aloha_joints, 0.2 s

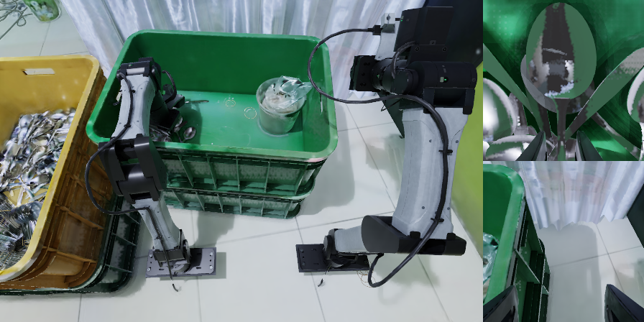R joints -4 81 117 -75 0 0, 330 -253 522, 78 -6 -62, -8 -100 0, 59. L joints 6 111 107 -84 0 28, 370 268 267, 4 0 -100, -38 -93 -2, 21. Camera -120 33 941, 48 0 -87, -3 -100 -2
[0.107, 1.932, 1.871, -1.466, 0.004, 0.495, 0.22, -0.069, 1.413, 2.050, -1.305, 0.005, 0.003, 0.60]

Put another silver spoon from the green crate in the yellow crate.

[0.108, 1.947, 1.869, -1.475, -0.004, 0.505, 0.22, -0.069, 1.413, 2.050, -1.305, 0.005, 0.003, 0.61]
